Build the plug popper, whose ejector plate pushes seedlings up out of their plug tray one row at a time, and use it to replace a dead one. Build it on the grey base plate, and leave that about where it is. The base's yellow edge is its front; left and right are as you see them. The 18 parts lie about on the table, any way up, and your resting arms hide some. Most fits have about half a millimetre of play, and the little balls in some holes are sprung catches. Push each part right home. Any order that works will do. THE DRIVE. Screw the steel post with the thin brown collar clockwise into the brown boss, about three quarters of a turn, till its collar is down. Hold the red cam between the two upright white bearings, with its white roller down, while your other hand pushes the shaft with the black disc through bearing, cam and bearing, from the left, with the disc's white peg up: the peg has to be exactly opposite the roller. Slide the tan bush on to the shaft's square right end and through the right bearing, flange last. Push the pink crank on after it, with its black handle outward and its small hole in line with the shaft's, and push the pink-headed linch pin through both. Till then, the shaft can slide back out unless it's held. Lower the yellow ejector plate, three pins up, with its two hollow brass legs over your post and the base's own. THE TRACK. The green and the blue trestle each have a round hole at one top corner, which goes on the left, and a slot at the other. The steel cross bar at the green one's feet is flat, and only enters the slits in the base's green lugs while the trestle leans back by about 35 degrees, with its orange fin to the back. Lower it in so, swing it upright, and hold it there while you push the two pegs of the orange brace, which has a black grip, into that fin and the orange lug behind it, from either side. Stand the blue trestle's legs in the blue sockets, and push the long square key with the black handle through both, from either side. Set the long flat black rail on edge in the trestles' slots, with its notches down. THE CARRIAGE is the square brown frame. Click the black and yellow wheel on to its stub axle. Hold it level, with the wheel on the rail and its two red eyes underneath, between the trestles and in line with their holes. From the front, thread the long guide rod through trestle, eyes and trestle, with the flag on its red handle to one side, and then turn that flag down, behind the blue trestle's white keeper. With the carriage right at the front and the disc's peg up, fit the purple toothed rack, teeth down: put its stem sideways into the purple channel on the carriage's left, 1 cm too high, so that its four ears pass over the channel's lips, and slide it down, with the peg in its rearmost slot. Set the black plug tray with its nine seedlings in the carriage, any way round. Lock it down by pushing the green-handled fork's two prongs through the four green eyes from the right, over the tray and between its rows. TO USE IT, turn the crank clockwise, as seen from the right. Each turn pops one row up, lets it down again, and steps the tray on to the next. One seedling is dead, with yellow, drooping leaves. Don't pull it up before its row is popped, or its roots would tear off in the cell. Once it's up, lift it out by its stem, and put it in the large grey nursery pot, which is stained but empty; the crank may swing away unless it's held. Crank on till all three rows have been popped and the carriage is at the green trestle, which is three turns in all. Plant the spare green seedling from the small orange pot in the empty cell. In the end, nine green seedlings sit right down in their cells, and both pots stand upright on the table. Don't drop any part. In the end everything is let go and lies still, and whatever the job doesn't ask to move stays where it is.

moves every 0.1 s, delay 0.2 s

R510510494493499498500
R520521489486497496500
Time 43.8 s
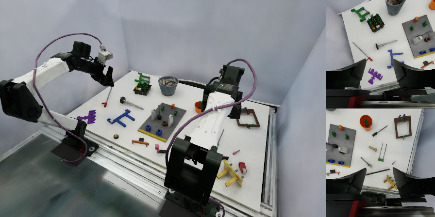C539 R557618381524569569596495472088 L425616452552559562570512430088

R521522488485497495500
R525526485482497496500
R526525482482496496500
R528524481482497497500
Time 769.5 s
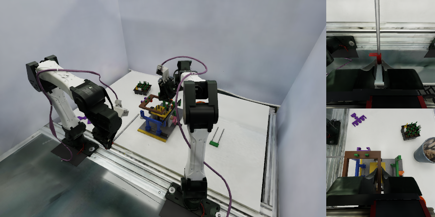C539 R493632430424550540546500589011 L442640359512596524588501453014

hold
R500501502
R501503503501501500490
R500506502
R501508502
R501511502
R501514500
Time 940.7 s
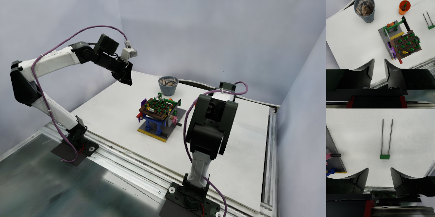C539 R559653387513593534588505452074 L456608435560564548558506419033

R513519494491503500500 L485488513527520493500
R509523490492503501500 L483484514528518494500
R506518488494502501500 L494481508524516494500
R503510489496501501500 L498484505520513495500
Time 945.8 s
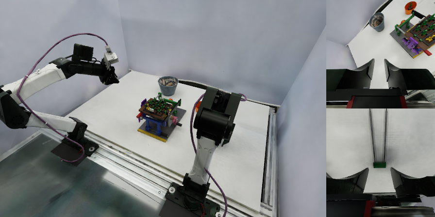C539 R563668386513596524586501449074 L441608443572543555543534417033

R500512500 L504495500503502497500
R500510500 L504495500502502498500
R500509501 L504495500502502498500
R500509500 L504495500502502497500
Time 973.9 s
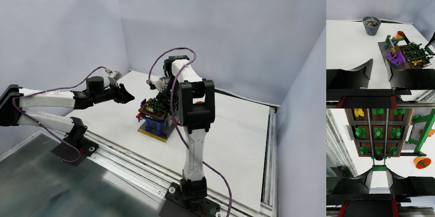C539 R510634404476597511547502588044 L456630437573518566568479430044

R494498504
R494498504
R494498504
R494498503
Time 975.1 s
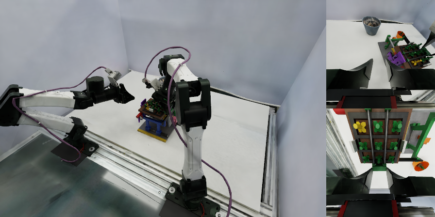C539 R505634406476596511548502588044 L456630437573518566568479430044

R499498501
R499498501
R499498501
R499498501
R499498501
R499498501
R499498501
R500498501
R500498501
R500498501
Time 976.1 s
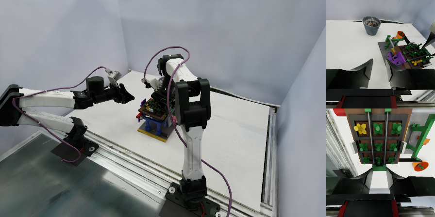C539 R505634406477597511548502588044 L456631437573518566568479430044

R500498501
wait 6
R501499500
R503499498500501500490
R503499498500501500520
R503499498500501500520
R503499498500501500519
R503500498
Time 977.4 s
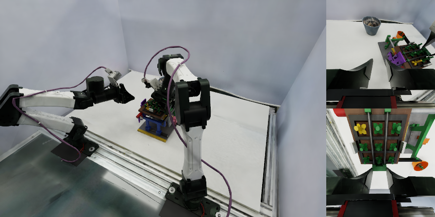C539 R505634406477597511548501588052 L456631437573518566568479430044

R503500498
R503500498
R502500497
R502500497
R502500497
R502500497
R502500497
R502500497
R502500497
R502500497
R502500497
R502501497
R501502497
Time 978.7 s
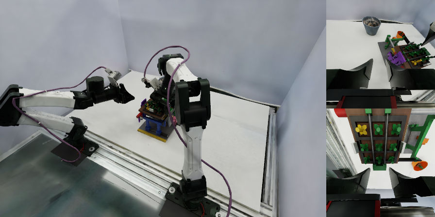C539 R505633407477597512548501588063 L456631437573518566568479430044

R501503498
R501503499
R501503500
R501503500
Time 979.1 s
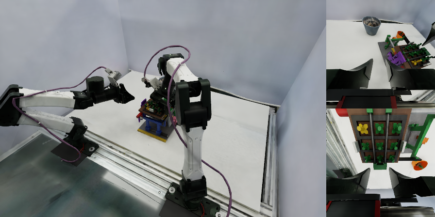C539 R505633406477596512548501588063 L456631437573518566568479430044

R501503500
R501503500
R501503500
R503495496498499500500
R504487493496498500500
R501479498499496504500 L496514496497501507500
R496472507503494507500 L493529492494503513500
R495483507502494507500 L492529492494503513500
R495488511503493508500 L502509493495506514500
R496493515504492510500 L513488494497510514500
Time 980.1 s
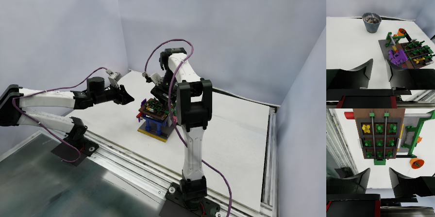C539 R505626407473595515547500588063 L455634436572524565569480430044

R497491520506492512500 L522470495498512514500
R505493521509492516500 L527461494498515514500
R511496520510492519500 L526468491497516517500
R511500517509492517500 L518480490497513516500
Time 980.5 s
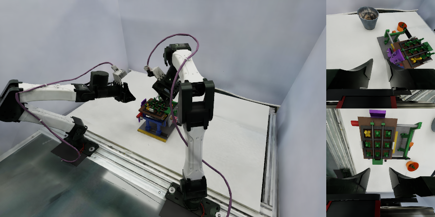C539 R505621409463591518544499590063 L460629436574533559566485426044

R514504514511493519500 L519484488496515517500
R514505512514492521500 L520487486495516519500
R518512511517492523500 L525487486495518521500
R524515515521494523500 L528486484496520520500
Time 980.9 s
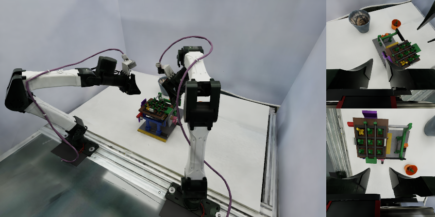C539 R512624413449583522543502590063 L468620434575544549558492419044

R522520516522495520500 L523496482496519519500
R517523517523495518500 L519503482496518518500
R512519517522495514500 L514507484496516516500
R509521513519496512500 L514508486497514513490
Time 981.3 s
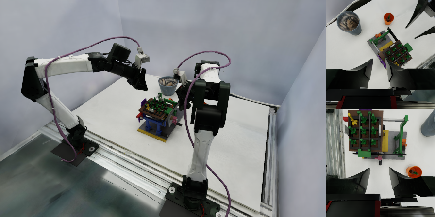C539 R521632413434569531544502590063 L478614432574558535544497410044

R509524509516498510500 L514508488497512510490
R509530505513499510500 L517508489498511508493
R507524504511499507500 L514506491498509506500
R504525503509499507500 L508503494499505504500
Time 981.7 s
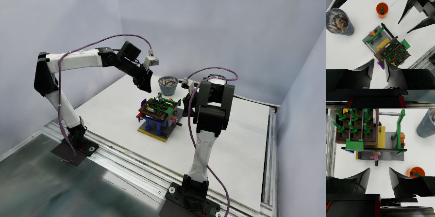C539 R526643414428557538545498589063 L484616429570567525534499406034

R500526501506499506500 L501500496500503502500
R498530497503500507500 L498497497
R499530496501500506500 L498495499501501500500
R500524499501500506500 L498495499
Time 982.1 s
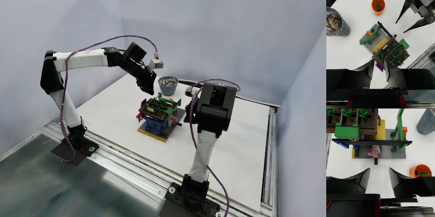C539 R528650412426552542547495588063 L486619428568571521530499405034

R495520500500499505482 L498495499
R491516499500498505482 L498495499
R488514498499498505487 L498496499
R487513497498498505500 L499495499
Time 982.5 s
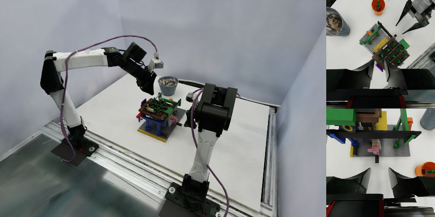C539 R528656411425550544548496587052 L486619428568571521530499405034

R487512498497498505500 L499495499
R485512497497497505500 L500494499
R487509497497498504500 L500494499
R490508495496498503500 L500494500
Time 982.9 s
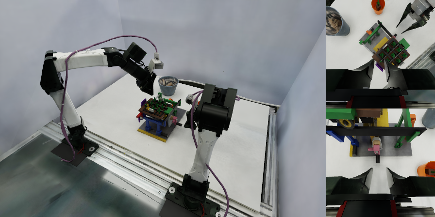C539 R528658410425550544549496587045 L486619427567571521530500405034

R492507496496499503500 L500494500
R493505497497498503500 L500494500
R493506497497498503500 L500494500
R493506497497498503500 L500494500
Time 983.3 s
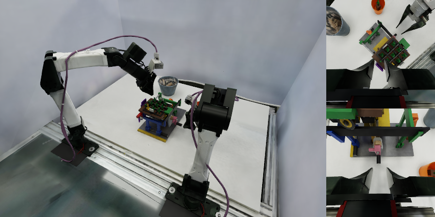C539 R527659410425550543549497587045 L486619427567571521530500404034

R493505497497498503500 L500494500
R493506497497498503500 L500494500
R493505497497498503500 L500496500
R493506497497498503500 L499497499
R493506497497498503500 L499498499
R493506497497498503500 L499498499
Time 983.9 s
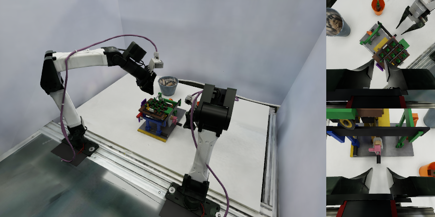C539 R527659410425550543549497587045 L486618427567571521529500404034

R493505497497498503500 L499498499
R493505497497498503500 L499498499
R493505498497498502500 L499498499
R493505498498498502500 L499498499
R494505499498498502500
R494505499498498502500
R494505498498498502500
R494505498498498502500
R494505498498498502500
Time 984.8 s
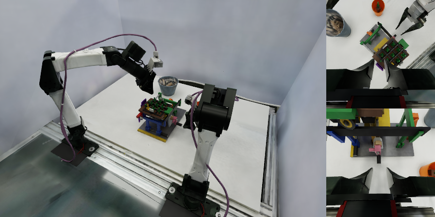C539 R526659410425550543549498587045 L486617427568570521529500404034

R494505498498498502500
R494505498498498502500
R494504499498498502500
R495502500
R497499501
R499497502
R500497502
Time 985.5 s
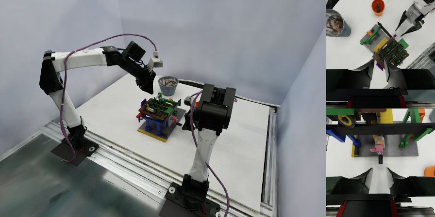C539 R525661409424550541548501588045 L486617427568570521529500404034

R500497502
R500497503
R500497503
R500497503
R500497503
R500496503
R497499507502501500500
R495501511503501500500
R492503512
R491506511
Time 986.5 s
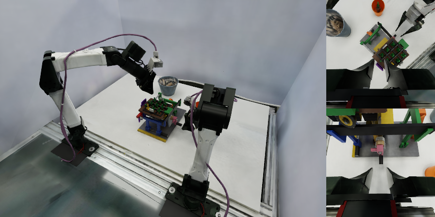C539 R525661409423550541547501588045 L486617427568570521529500404034

R494506507
R495507504
R495507503
R495507503
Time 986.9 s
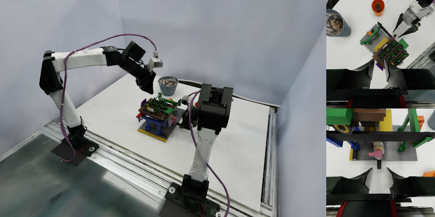C539 R522661412423549541547499588045 L486617427568570521529500404034

R494508501
R494509500498501500500
R495509499
R497508500
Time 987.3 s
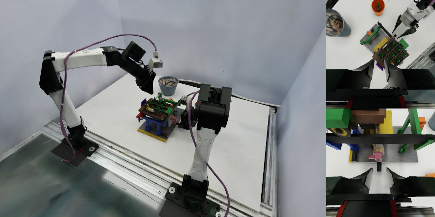C539 R520662413423548541547499588045 L486617427568570521529500404034

R499506500
R500505499
R501505499
R501505499
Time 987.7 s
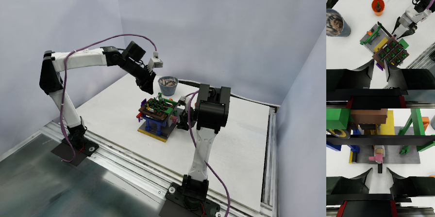C539 R519663413422548541546500589045 L486617427568570521529500404034

R501505499
R501505499
R501505499
R501505499
R501503500
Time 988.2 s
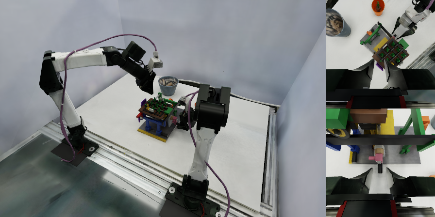C539 R519663413422548541547500589045 L486617427568570521529500404034

R501502501
R501502500
R502502500
R502502500
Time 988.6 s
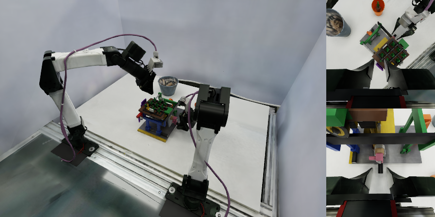C539 R518664413422548541547501588045 L486617427568570521529500404034

R502501500
R502501500
R502501500
R502502500
R502501500
R502501500
R502501500
R502502500
R502502500
R502501500
R502501500
R502501500
hold
R502501500
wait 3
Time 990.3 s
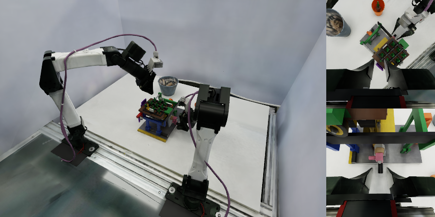C539 R519664413423549541547501588045 L486617427568570521529500404034

hold
hold
hold
R500499500500500500460
R500499500500500500460
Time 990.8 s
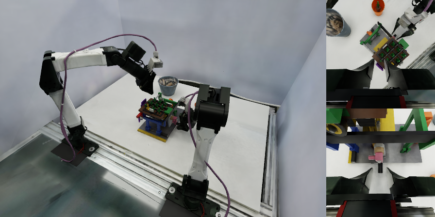C539 R519664413423549541548501588045 L486617427568570521529500404034

R500499500500500500466
R500499500500500500485
R500499500500500500485
R500499500500500500485
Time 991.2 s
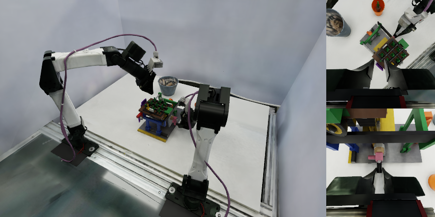C539 R519664413423549541548501588015 L486617427568570521529500404034

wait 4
R497496496
R495494491
R493492486
R491490482
R490487481499500501490
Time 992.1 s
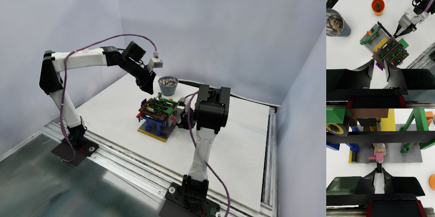C539 R518664412423549541547501588015 L486617427568570521529500404034

R490486480497500502490
R491484483497500502490
R492482484497500502490
R494477490499500502490
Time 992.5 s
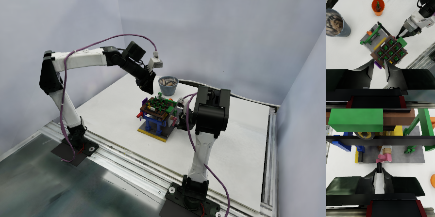C539 R516662408424550541547500588015 L486617427568570521529500404034

R496474495
R499474499501500501490
R501474502
R502476504
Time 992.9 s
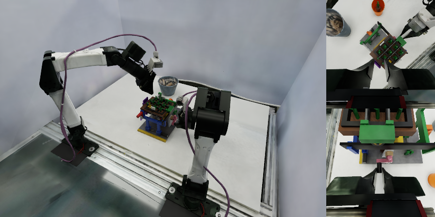C539 R515657406424550541547499588015 L486617427568570521529500404034

R503477505
R503481505
R503482507
R504481509503500502490
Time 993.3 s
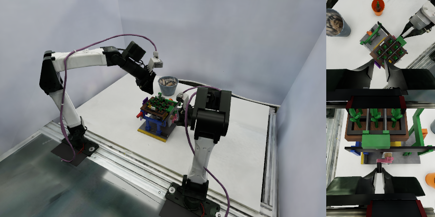C539 R516654406424551540547501588015 L486617427568570521529500404034

R504480511503499502490
R505481513503499502490
R506481514504499502490
R507481516505499502490
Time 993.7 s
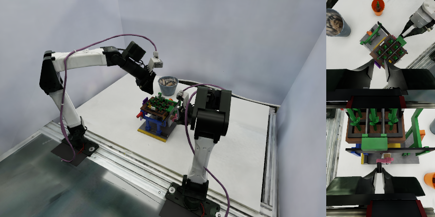C539 R516652407424552539547503588015 L486617427568570521529500404034

R508481518507499502490
R509482520507500502490
R510483521509500502490
R510484521510500501490
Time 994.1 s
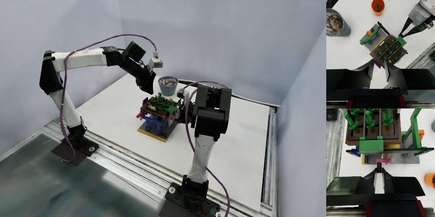C539 R516651408423552537547506588015 L486617427568570521529500404034

R509487519509500501490
R508491517509500500490
R508492517508500500490
R508492517509500500490
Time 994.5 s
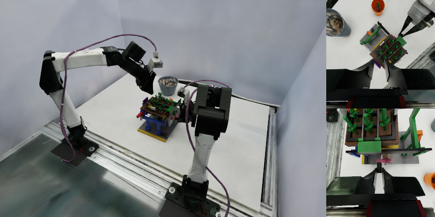C539 R517650408423552537547507588015 L486617427568570521529500404034

R508492517509500500490
R508492517509500500490
R508492517509500500490
R508492517509500500490
R508492516509500500490
R507492515509500498490
R505494513507500498490
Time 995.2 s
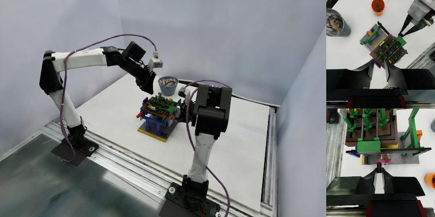C539 R517650409422550537547508588015 L486617427568570521529500404034

R503497508505500498490
R500499503
hold
R497500498
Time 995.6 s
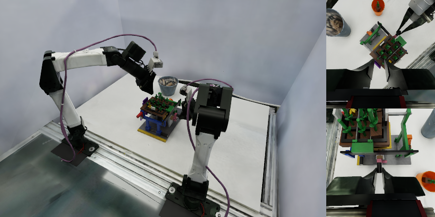C539 R519648413423549541548501588015 L486617427568570521529500404034

R497500496
R496500495
R496500495497499501490
R496500495497499501490
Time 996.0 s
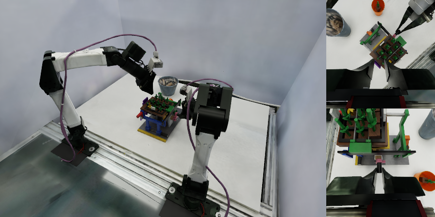C539 R520648414424549542548498588015 L486617427568570521529500404034

R496500494497499501490
R496500494497499502490
R495499493497500502490
R495499493497500502490
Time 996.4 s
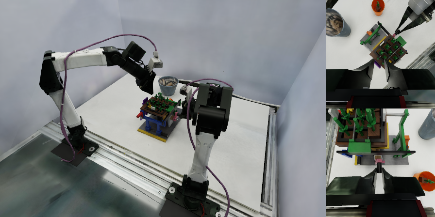C539 R520648414424549542547498588015 L486617427568570521529500404034

R495499493497500502490
R495499492497500502490
R495499492496500502490
R495499492496500502490
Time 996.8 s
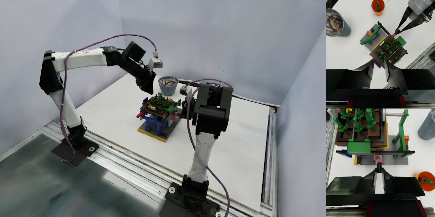C539 R520649415424549543547497588015 L486617427568570521529500404034

R495499492496500502490
R495499492496500502490
R499501499497499501490
R503502507498499501490
R505506513500499501490
R506509515501500500490
R505510513
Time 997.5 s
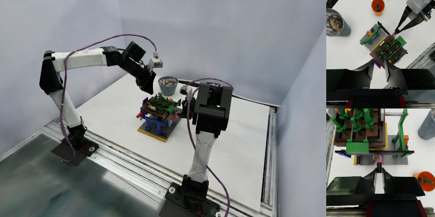C539 R521649416424550542547498588015 L486617427568570521529500404034

R504510511
R503514509
R502517507
R501518504
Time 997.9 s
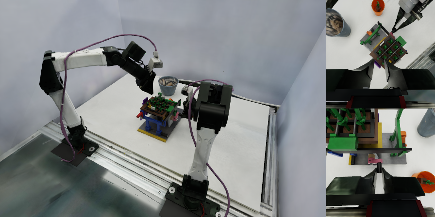C539 R523653419424550542548499588015 L486617427568570521529500404034

R500521501501499501490
R498523500
R496525498
R494523496
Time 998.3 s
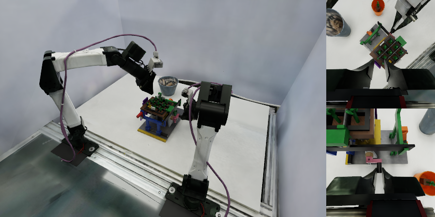C539 R523657420424550542548500588015 L486617427568570521529500404034

R493521495
R494517496
R494514495501500499490
R496513493
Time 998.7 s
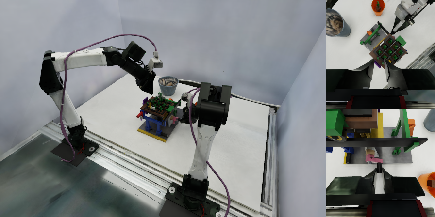C539 R522662419423548542548500588015 L486617427568570521529500404034

R495514491499500498490
R494513490498500497490
R494513489497500497490
R495512491497500498490
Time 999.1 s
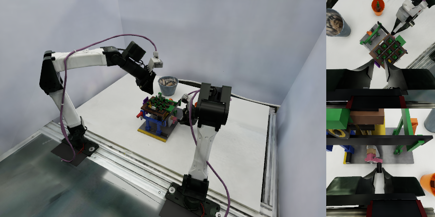C539 R521663418422546542547499588015 L486617427568570521529500404034

R496512492496500498490
R496512492495500498490
R496512492495500498490
R496512492495500498490
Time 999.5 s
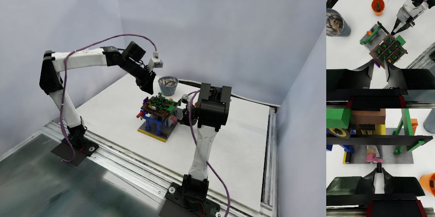C539 R521663418422546543547497588015 L486617427568570521529500404034

R496512492495500498490
R496512492495500498490
R496512492496500498490
R497512493496500498490
R497511493496500498490
R498509495497500498490
R498509495497500498490
